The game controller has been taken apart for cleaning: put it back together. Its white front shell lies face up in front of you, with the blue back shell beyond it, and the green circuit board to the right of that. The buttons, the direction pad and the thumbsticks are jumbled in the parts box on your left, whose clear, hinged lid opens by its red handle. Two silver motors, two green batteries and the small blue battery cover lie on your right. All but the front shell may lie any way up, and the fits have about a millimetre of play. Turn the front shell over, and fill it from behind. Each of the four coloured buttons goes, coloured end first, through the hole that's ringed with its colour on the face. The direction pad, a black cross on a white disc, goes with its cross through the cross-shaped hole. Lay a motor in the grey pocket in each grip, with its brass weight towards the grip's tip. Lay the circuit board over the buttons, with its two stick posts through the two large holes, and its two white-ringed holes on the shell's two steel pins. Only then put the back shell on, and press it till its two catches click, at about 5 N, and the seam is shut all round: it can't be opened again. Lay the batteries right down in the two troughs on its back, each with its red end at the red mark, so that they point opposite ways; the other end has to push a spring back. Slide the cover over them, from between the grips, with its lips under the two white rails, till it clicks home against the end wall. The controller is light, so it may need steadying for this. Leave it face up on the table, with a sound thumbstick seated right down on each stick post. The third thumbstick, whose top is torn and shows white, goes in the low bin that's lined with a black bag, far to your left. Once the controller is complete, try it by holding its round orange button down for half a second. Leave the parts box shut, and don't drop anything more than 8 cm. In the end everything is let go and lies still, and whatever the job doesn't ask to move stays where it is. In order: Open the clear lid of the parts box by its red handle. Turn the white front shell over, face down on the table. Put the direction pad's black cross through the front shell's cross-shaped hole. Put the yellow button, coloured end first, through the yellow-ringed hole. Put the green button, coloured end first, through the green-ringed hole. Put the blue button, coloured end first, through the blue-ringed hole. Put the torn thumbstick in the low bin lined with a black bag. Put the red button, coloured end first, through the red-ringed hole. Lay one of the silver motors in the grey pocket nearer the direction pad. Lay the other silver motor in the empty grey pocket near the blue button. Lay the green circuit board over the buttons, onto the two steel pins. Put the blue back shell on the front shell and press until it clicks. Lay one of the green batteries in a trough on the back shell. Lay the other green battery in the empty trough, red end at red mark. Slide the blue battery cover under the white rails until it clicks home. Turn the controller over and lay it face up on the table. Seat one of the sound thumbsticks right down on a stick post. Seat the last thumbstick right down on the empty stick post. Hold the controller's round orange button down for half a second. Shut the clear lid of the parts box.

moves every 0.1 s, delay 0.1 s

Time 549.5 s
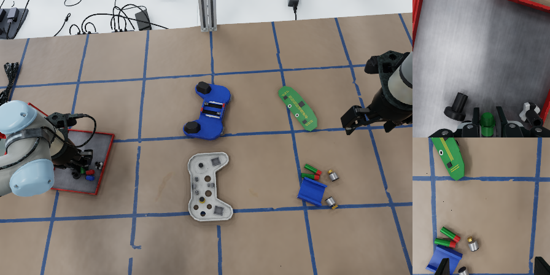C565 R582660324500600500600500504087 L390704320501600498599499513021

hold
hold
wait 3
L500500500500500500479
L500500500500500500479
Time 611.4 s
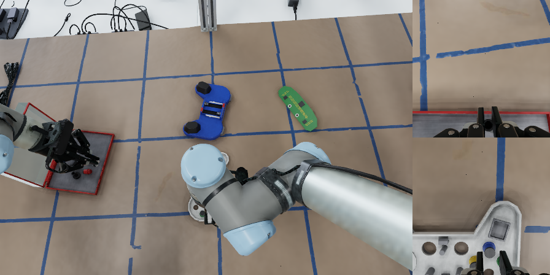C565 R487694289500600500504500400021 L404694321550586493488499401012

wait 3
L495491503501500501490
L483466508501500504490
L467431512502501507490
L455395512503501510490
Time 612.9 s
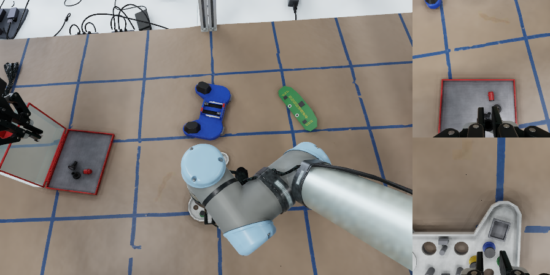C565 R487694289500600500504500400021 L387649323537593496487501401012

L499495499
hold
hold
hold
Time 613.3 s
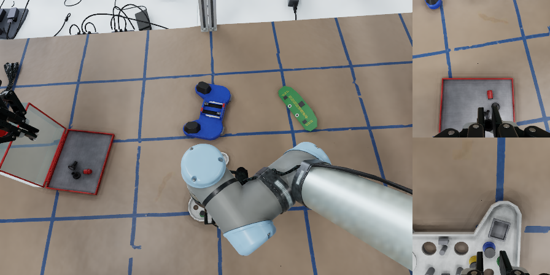C565 R487694289500600500504500400021 L387646322536593497487502401012

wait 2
L481504506500500502490
L428512520501500508490
L354525531501500516490
L364524528501500515490
L391519520500500512490
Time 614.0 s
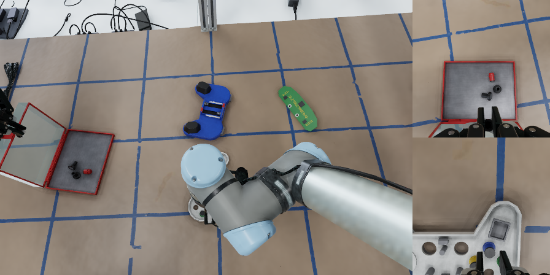C565 R487694289500600500504500400021 L372648326531595497487502401012

L350528513499499516490
L382522507498499512490
L329534498497499517490
L364528495497499513490
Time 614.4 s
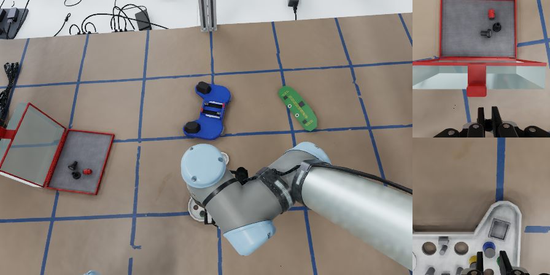C565 R487694289500600500504500400021 L340654330519598497487500401012

L398522494497499510490
L382526484496499512490
L391525481496499511490
L411521483497499509490
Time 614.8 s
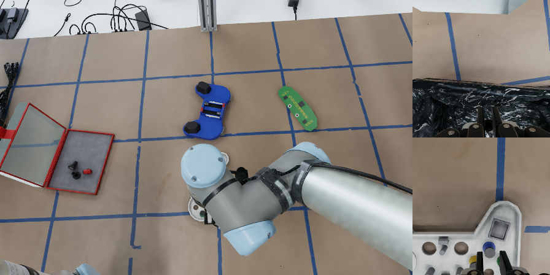C565 R487694289500600500504500400021 L309660328509599495488496401012

L439515487497499506490
L466509492498499503490
L483505496
L492503498
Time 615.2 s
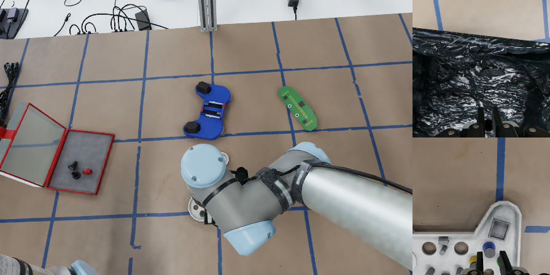C565 R487694289500600500504500400021 L292664325503600492489493401011

L496503499
L499502500
hold
hold
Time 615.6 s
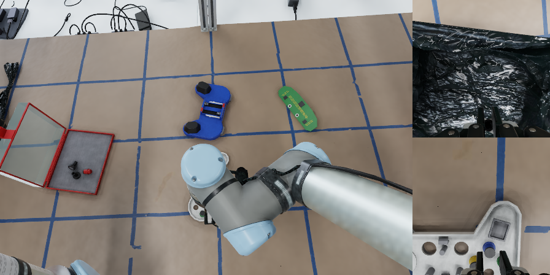C565 R487694289500600500504500400021 L290664324502600492490492401011

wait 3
L501519505
L502562515
L506605521
L508616522
L508593516
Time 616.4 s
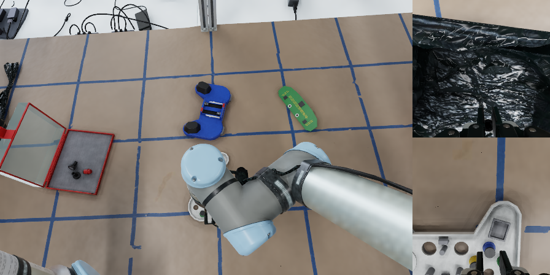C565 R487694289500600500504500400021 L290676327502600492490492401011

L507562510
L505535504
L503518502
L502509500
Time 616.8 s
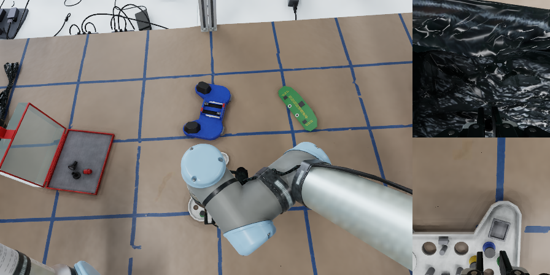C565 R487694289500600500504500400021 L292694330502600492490492401011

L501505500
L501502500
hold
hold
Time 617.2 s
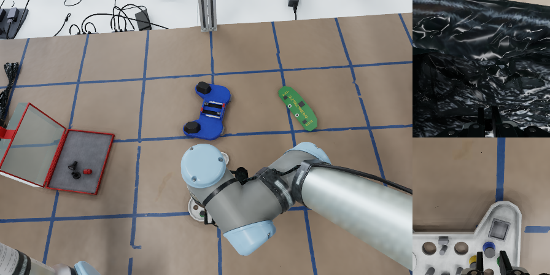C565 R487694289500600500504500400021 L292696330502600492490492401011

hold
L500499500500500500514
L500499500500500500512
L500499500500500500512
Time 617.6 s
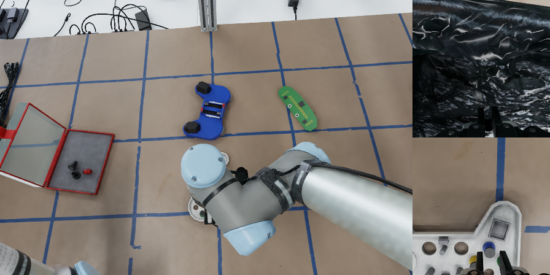C565 R487694289500600500504500400021 L292696330502600492490492401011

L500499500500500500512
L500499500500500500506
hold
hold
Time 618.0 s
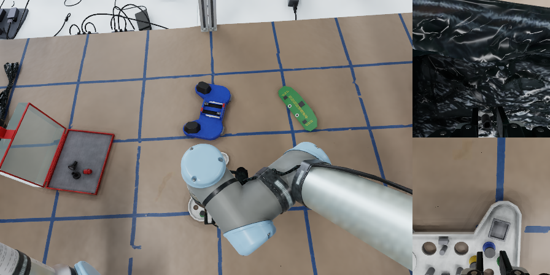C565 R487694289500600500504500400021 L293696330503600492490492401023

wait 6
L498481501
L496438503
L498396501
L500385499
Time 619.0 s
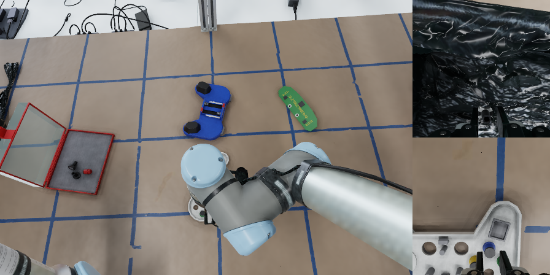C565 R487694289500600500504500400021 L292691331502600492490492401023

L502407498
L503438497
L502466498
L501484498
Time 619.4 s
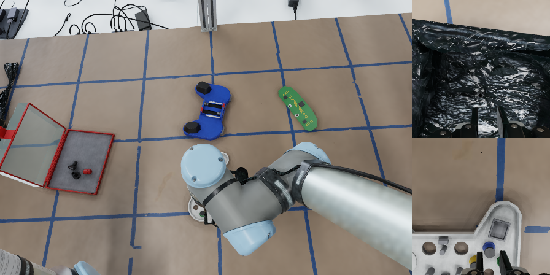C565 R487694289500600500504500400021 L292667331502600492490492401023

L500493499
L500497499
hold
hold
